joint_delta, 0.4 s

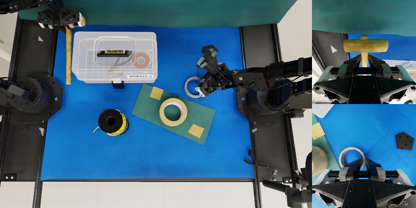R joints -10 -8 64 -46 17 74, 91 -217 16, 28 33 -90, 74 -67 -2, 10. L joints 66 0 36 3 52 -30, 284 350 63, 5 2 -100, 7 -100 -2, 21. Camera -175 10 793, 20 -4 -98, 0 -100 4

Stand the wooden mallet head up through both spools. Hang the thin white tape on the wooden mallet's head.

R500500500500500500490 L498383480442563601479
